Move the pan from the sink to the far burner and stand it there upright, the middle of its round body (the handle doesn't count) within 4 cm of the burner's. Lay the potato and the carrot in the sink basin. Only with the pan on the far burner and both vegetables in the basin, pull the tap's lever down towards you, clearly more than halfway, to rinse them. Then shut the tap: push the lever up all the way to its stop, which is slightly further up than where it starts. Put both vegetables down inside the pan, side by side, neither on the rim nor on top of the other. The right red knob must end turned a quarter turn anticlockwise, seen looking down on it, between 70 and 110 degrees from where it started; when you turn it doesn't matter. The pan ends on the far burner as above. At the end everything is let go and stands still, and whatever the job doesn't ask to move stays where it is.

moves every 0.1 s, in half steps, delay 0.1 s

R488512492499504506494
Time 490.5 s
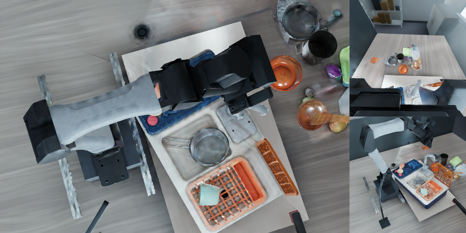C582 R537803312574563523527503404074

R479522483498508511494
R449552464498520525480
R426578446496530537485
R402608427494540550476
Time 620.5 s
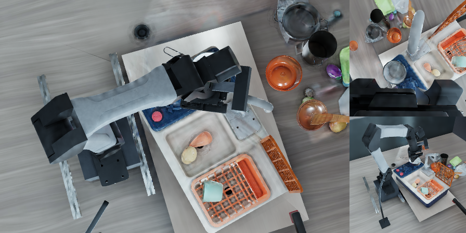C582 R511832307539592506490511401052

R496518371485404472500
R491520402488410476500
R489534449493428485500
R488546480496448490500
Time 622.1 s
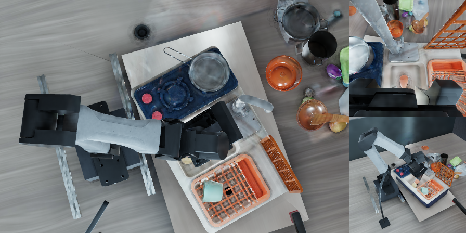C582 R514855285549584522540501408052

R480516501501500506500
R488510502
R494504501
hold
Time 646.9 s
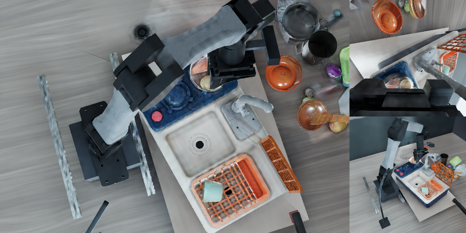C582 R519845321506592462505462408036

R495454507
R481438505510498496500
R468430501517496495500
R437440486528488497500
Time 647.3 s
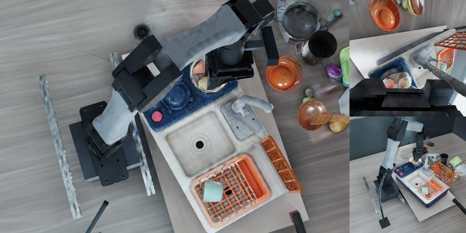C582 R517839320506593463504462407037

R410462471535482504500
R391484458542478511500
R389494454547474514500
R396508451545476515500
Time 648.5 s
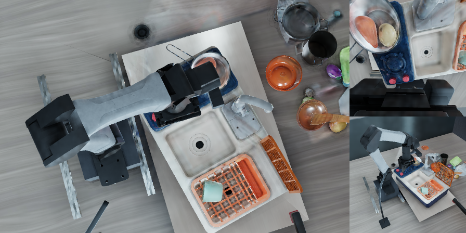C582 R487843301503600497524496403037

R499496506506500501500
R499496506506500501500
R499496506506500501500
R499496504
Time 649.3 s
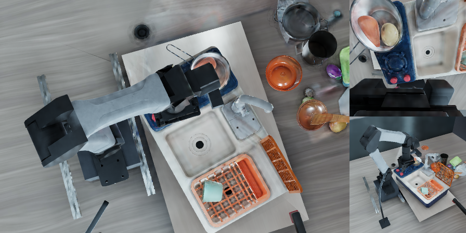C582 R487843301503600500525500403037

hold
R502506498
R502514498
R502526498
R499534496
R495534497
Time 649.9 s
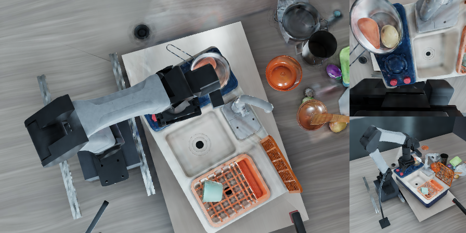C582 R488845302505600501525500403037

R495526497
R493522495
R495522497
R495524497
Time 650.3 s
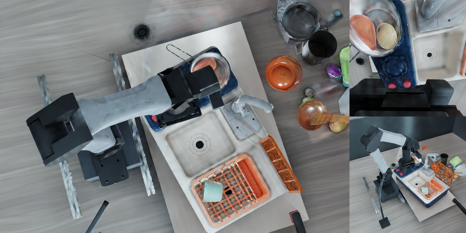C582 R488849302505600501525500403037

R495522497
R493520495
R493520495
R493518495
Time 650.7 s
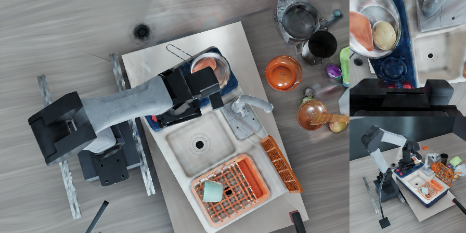C582 R488851302505600501525500403037

R495514497
R495510497497500505494
R495508497496500503494
R495508497498500502488
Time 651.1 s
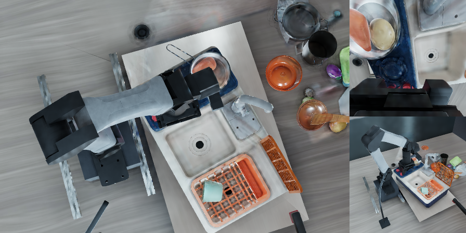C582 R488852302504600501525500403031

R495508497498500502488
R495506497498500502488
R496506499499500504488
R496506499498500502494
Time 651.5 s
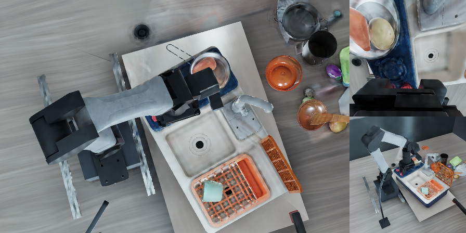C582 R488852301504600501525500403021

R496506499498500502489
R495506497498500502494
R495506497498500502494
R496506499498500502494
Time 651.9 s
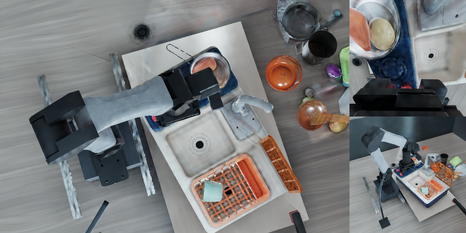C582 R488852301504600501525500403021

R496506499498500502504
R495506497
R495506497
R496506499
R496506499
R495506497
R495506497
R496506499
R496506499
R495506497
R495506497
R496506499
R496506499498494502500
R496506499498490502500
R495506497498470502500
R495506497496452503500
R497506496496436503500
R497506496496430503500
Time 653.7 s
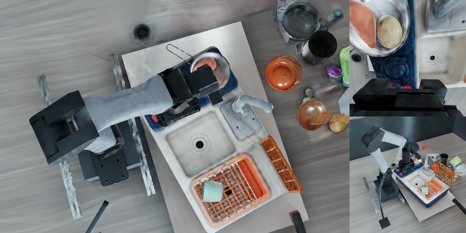C582 R487852301504600502541500409021

R497506496496426503500
R497506496496424503500
R497506494496422501500
R499504494498422500500
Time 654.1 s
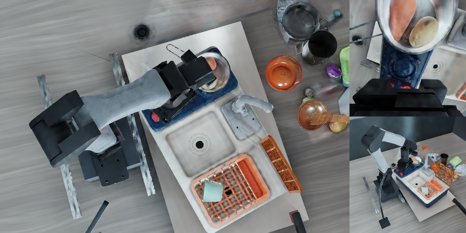C582 R487852301502600503570500429021

R499506494498420500500
R499506494498416500500
R499504494498416500500
R501504494498418500500
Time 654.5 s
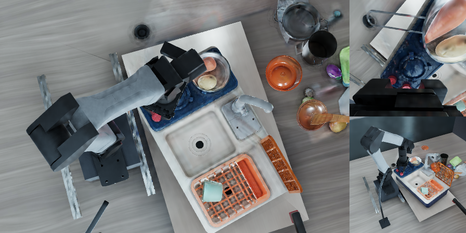C582 R487852301501600504592500460021

R501506494498418500500
R501506494498418500500
R503504495498420498500
R503506495496422499500
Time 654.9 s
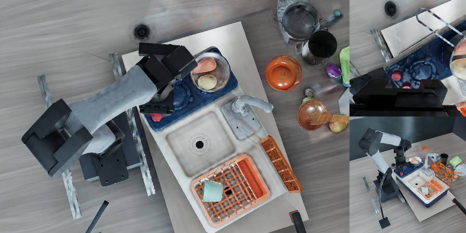C582 R487852300499600505600501496021

R503504495496438499500
R505504495496452499500
R505506495496468499500
R505506495498478498500
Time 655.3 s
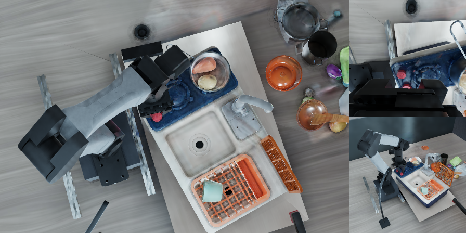C582 R487852300498600505598501519021

R505504495495486497500
R505504495495488497500
R505504495495490497500
R505504495495490497500
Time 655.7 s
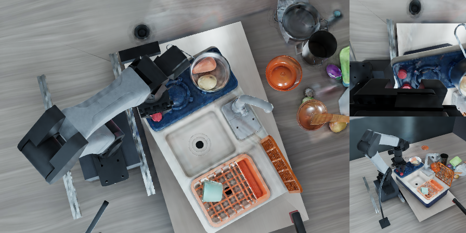C582 R487852300497600505598502522021

R505504495495490497500
R505504495495490497500
R505504495495490497500
R505504495495490497500
R505504495495490497500
R505504495495490497500
R505504495495490497500
R505504495495490497517
R505504495495490497517
R503502495495492497512
R506496499
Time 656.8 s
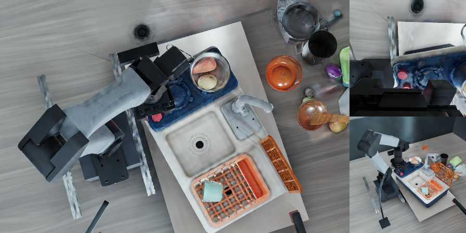C582 R487853299497600503597502525038

R504494501
R502492502
R503478504
R503462504
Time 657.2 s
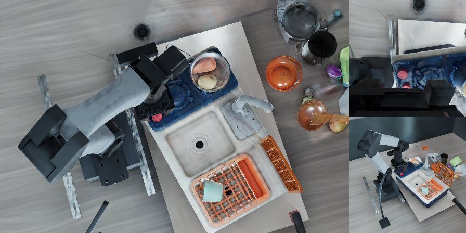C582 R487853299498600502596502526038

R507432507506502497527
R517408517509502492527
R519402519511502492523
R518406519511502492506
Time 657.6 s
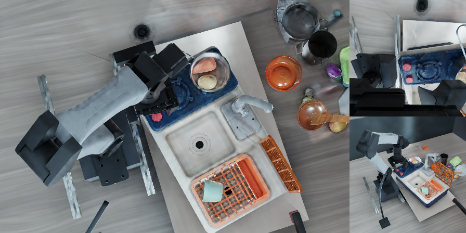C582 R486842298496600500596504527069

R513426516509502492505
R513442514509504492500
R510462510507504495500
R508474511507504495500
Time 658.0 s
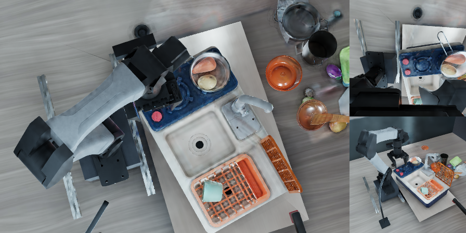C582 R487834299497600501596503527075

R508482509507504495500
R506482509506504497500
R505482507506504497500
R508482509506504497500
R505486507506502497500
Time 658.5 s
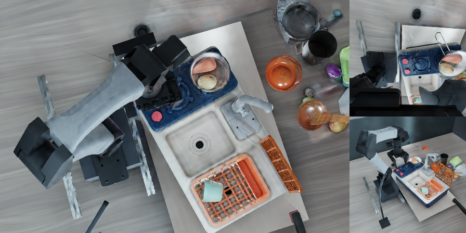C582 R488832299498600502596501527075

R501492504
R498496502
hold
hold
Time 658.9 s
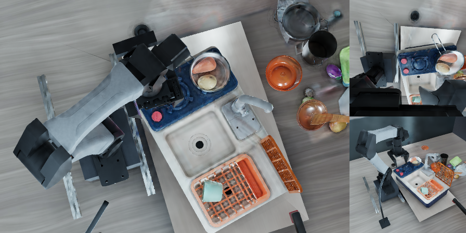C582 R488831300499600503596500527075

hold
hold
hold
hold
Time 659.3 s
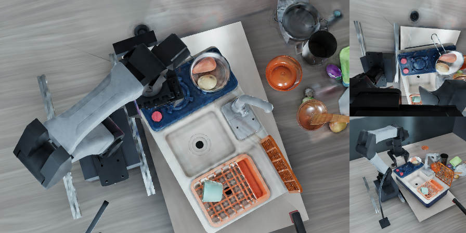C582 R488831300499600503596500527075

hold
hold
hold
hold
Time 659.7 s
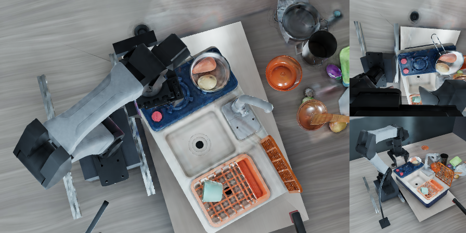C582 R488831300499600503596500527075

hold
hold
hold
hold
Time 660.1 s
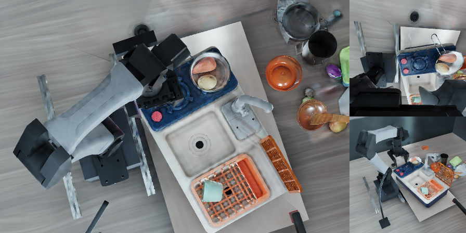C582 R488831300499600503596500527075

done
